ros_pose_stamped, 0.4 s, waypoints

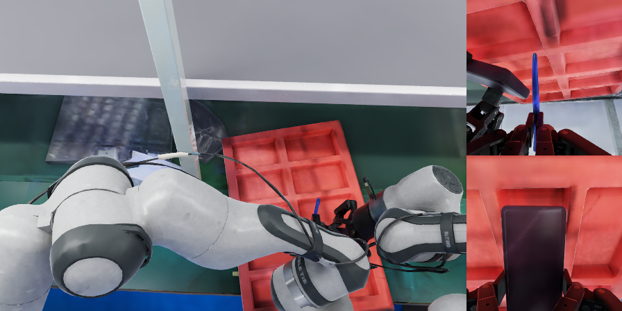R 308 -249 72, -9 45 -89, -99 -16 2, 66. L 340 -195 129, 85 -2 -53, 5 100 4, 8. Camera -27 -21 1130, 47 3 -88, 5 -100 -1
right_pose: {position: {x: 0.3081, y: -0.2492, z: 0.0717}, orientation: {x: -0.738, y: 0.633, z: 0.186, w: 0.142}}
right_gripper: {position: 0.0656}
left_pose: {position: {x: 0.3399, y: -0.1955, z: 0.1286}, orientation: {x: 0.031, y: 0.874, z: 0.006, w: 0.485}}
left_gripper: {position: 0.0077}

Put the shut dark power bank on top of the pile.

right_pose: {position: {x: 0.3051, y: -0.2505, z: 0.0763}, orientation: {x: -0.737, y: 0.635, z: 0.190, w: 0.137}}
right_gripper: {position: 0.0447}
left_pose: {position: {x: 0.3397, y: -0.1922, z: 0.1306}, orientation: {x: 0.032, y: 0.872, z: 0.009, w: 0.488}}
left_gripper: {position: 0.0000}
